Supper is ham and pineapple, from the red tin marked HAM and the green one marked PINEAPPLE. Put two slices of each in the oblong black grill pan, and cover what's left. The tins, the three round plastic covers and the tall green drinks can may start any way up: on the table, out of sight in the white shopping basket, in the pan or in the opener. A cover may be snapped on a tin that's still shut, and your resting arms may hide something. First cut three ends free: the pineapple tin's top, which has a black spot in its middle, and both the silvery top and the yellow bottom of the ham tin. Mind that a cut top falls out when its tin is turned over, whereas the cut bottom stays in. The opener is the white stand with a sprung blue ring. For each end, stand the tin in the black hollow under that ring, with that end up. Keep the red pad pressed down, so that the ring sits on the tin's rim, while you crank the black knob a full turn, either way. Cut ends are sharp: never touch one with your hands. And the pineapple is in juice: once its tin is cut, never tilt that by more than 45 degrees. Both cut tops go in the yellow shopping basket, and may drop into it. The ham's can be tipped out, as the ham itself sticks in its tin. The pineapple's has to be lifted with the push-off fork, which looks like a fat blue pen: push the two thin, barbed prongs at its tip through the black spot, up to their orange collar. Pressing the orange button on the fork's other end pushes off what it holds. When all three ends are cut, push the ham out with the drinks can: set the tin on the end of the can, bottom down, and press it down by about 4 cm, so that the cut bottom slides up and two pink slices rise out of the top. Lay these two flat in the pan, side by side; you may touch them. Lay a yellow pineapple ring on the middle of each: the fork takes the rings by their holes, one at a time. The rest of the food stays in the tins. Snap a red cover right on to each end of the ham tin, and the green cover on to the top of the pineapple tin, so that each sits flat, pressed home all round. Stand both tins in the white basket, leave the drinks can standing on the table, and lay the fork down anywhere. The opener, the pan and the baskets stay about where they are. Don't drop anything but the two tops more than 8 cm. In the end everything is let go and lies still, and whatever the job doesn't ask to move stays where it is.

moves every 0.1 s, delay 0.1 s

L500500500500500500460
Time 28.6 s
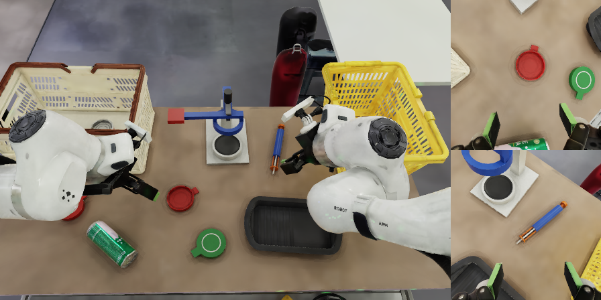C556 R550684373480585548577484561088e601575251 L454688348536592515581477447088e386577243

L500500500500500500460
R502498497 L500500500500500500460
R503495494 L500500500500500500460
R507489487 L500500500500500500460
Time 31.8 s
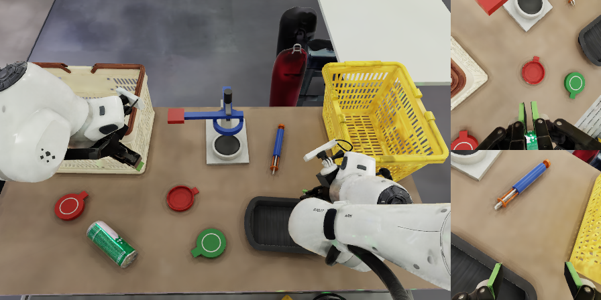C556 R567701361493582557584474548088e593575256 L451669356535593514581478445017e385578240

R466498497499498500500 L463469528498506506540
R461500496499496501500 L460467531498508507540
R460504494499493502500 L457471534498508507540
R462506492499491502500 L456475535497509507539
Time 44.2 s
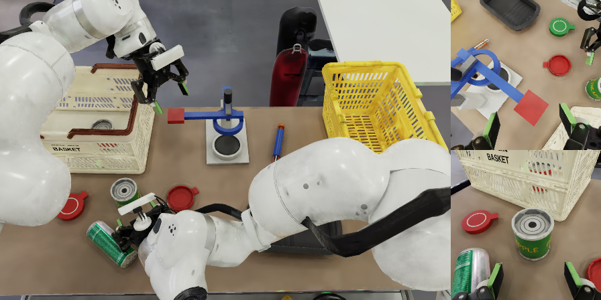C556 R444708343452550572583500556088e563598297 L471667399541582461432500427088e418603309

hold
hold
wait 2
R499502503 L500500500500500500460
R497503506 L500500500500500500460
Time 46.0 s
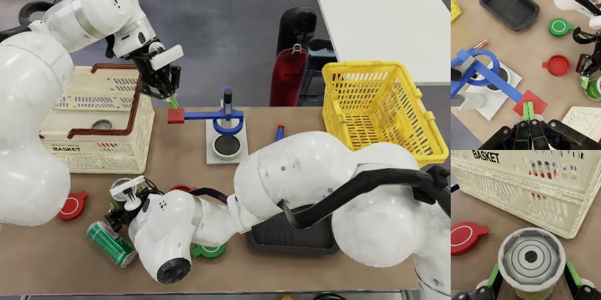C556 R435713358452550572583500556088e558610305 L471667399541582461431500427000e418603309

R500502501
R500502501
hold
hold
hold
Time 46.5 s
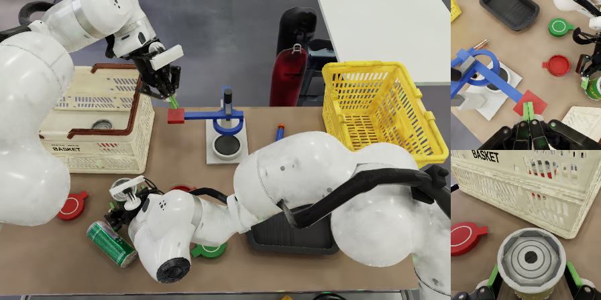C556 R435714358452550572583500556088e558610305 L471667399541582461431500427000e418603309

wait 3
R500500500500501500460
R500499500500501500460
R500499500500500500460
R500500500500500500460
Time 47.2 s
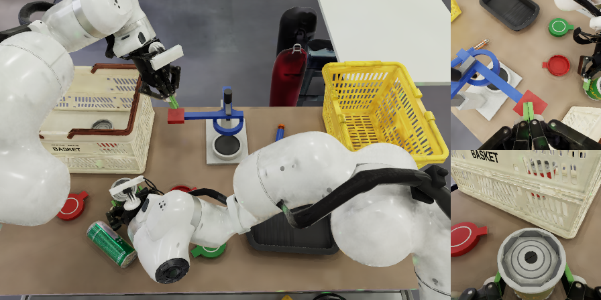C556 R435714358452550572583500555071e558610305 L471667399541582461431500427000e418603309

R500497501500500500460
R500493500500500500460
R504484501500501500460
R507476502
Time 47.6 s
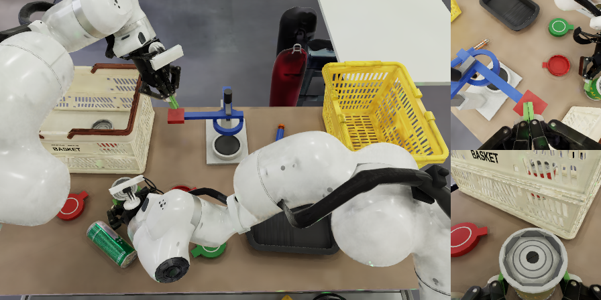C556 R435713358452551572583500555068e558609305 L471667399541582461431500427000e418603309

R521476505501504500490
R533481507500507500490
R549489511500511500490
R557492513500512500490
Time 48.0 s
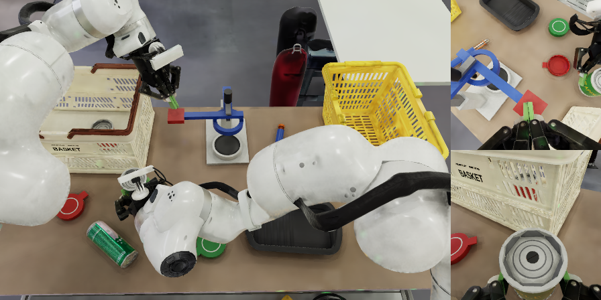C556 R445705362458551575587500549068e564602301 L471667399541582461431500427000e418603309

R563497515501513500490
R562497515501513500490
R561496515501514500490
R562496514500514500490
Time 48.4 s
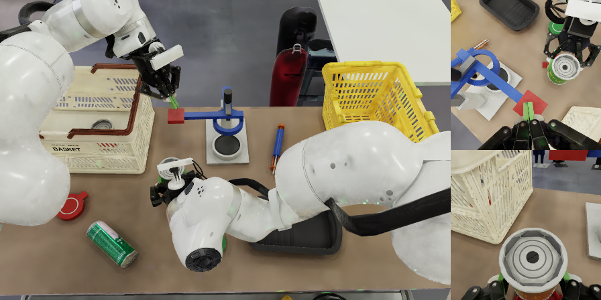C556 R470704370473551582595500531068e571593296 L471667399541582461431500427000e418603309

R562496515500513500490
R562496515501513500490
R553496513501512500490
R546497510501510500490
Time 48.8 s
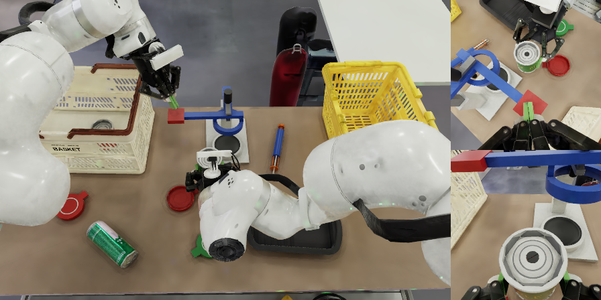C556 R496704378490551586599499512068e578588291 L471667399541582461431500427000e418603309

R529497507500506501490
R520497505500504501490
R507497502
R502497500
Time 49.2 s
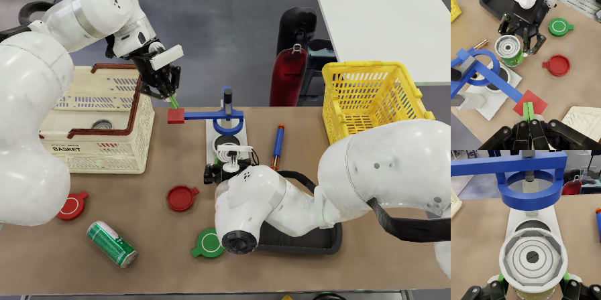C556 R507704381497551586600500504068e580586289 L471667399541582461431500427000e418603309

R500497499
R500496499
R501496500
R501497500
hold
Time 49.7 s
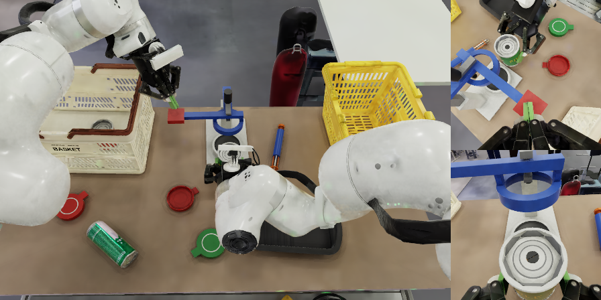C556 R507704381497551586600500503068e580585289 L471667399541582461431500427000e418603309

hold
hold
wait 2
R499500505
R499500509
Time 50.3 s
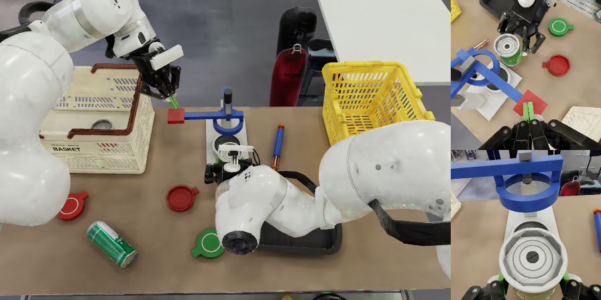C556 R508703381497550586600500503068e580585289 L471667399541582461431500427000e418603309

R499501521501500500490
R499503529
R499503534
R498503533
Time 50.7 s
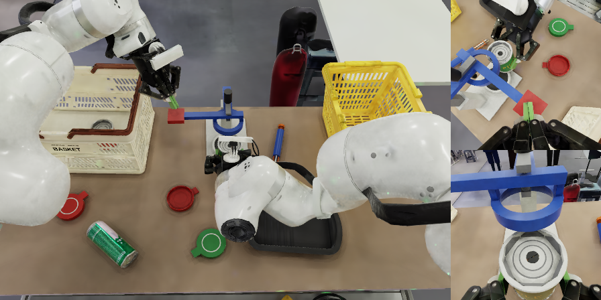C556 R508703390498549587600500502068e580588293 L471667399541582461431500427000e418603309

R497502528
R498503524
R499505517
R499506513
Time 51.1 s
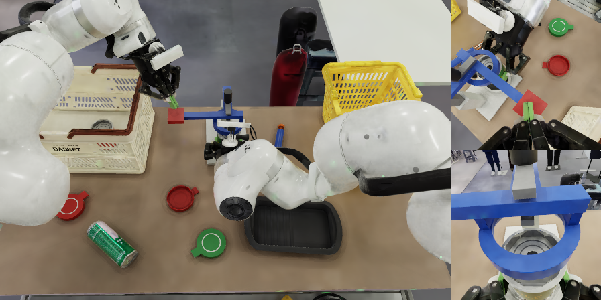C556 R507704401498549587600500503068e580592299 L471667399541582461431500427000e418603309

R499509506
R499511503
R499509501
R499506502
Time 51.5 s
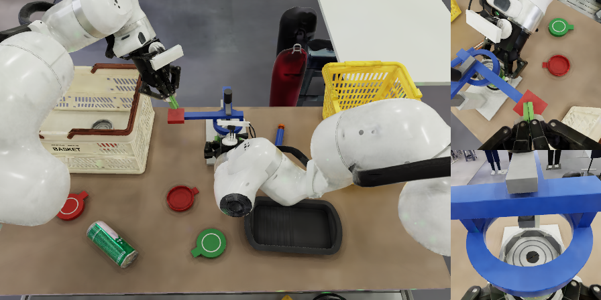C556 R507707403498550587600500503068e579594302 L471667399541582461431500427000e418603309

R500504501
R500504501
R500504501
R500504501
R500504500
R500504501
R500504500
R500504500
R500504500500500500520
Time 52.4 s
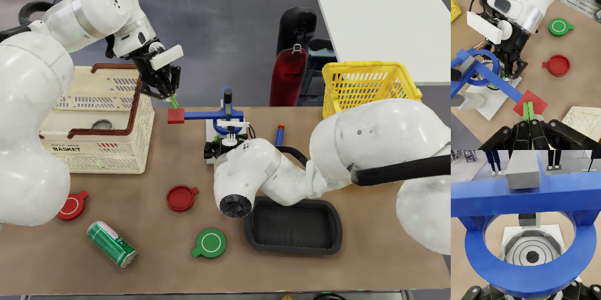C556 R506707403497549587600500503068e579594302 L471667399541582461431500427000e418603309

R500503500500500500520
R500503500500500500520
R500501500500500500514
R499498495
